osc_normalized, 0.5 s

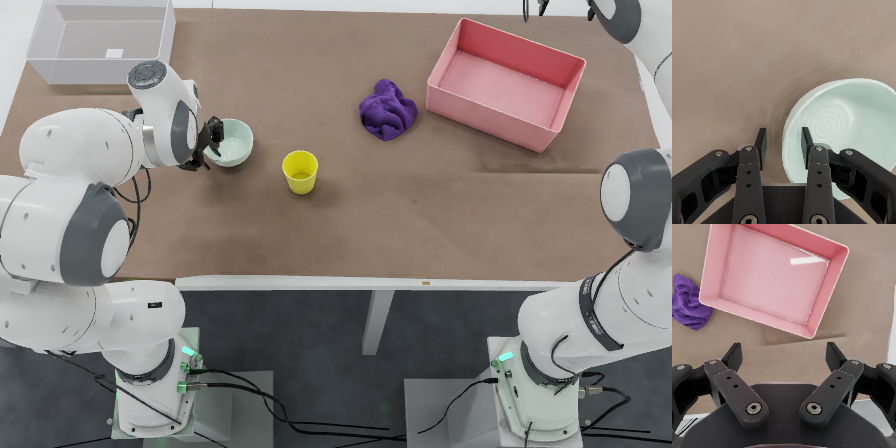R 548 -397 359, 6 -1 -100, -12 -99 0, 87. L 430 314 36, 14 -12 -98, 77 -61 18, 36. Camera -276 30 1121, 45 0 -89, 1 -100 1

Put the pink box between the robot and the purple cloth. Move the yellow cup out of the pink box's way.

[0.029, -0.211, -0.304, 0.048, 0.016, -0.138, -0.60, -0.082, -0.050, 0.381, 0.002, 0.001, -0.005, 0.17]
